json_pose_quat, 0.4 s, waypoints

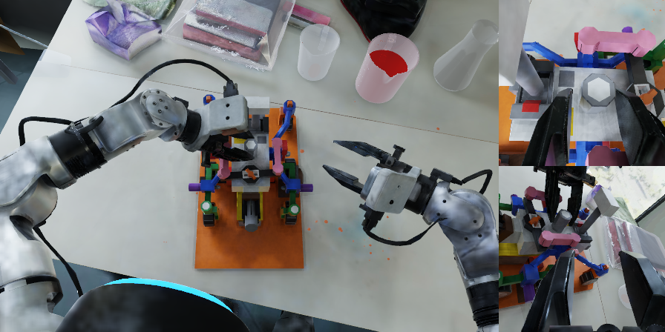R 310 -132 201, 42 88 -23, 79 -22 58, 32. L 340 -1 126, 14 -74 -65, -99 -16 -3, 28. Camera 83 -44 682, 37 6 -93, 16 -99 0
{"right": {"position": [0.310, -0.132, 0.201], "rotation": [0.150, -0.500, -0.606, -0.600], "gripper": 0.032}, "left": {"position": [0.340, -0.001, 0.126], "rotation": [0.260, 0.690, -0.592, 0.325], "gripper": 0.028}}

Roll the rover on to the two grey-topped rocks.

{"right": {"position": [0.310, -0.131, 0.202], "rotation": [0.150, -0.497, -0.608, -0.600]}, "left": {"position": [0.342, -0.001, 0.126], "rotation": [0.259, 0.688, -0.593, 0.328], "gripper": 0.040}}
